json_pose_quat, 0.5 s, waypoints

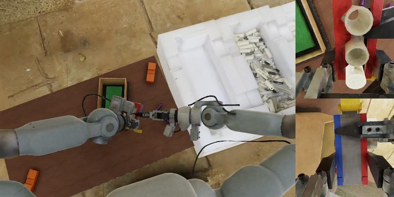R 379 -56 344, 38 89 -26, -17 34 93, 44. L 364 -26 320, 15 -33 -93, -60 -78 18, 41. Camera 98 -5 1447, 29 -9 -95, -29 -96 0
{"right": {"position": [0.379, -0.056, 0.344], "rotation": [0.207, 0.045, 0.792, 0.573], "gripper": 0.044}, "left": {"position": [0.364, -0.026, 0.320], "rotation": [0.136, 0.936, -0.300, 0.126], "gripper": 0.041}}

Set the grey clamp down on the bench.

{"right": {"position": [0.379, -0.055, 0.344], "rotation": [0.205, 0.041, 0.792, 0.574], "gripper": 0.000}, "left": {"position": [0.365, -0.026, 0.320], "rotation": [0.136, 0.936, -0.300, 0.127], "gripper": 0.000}}
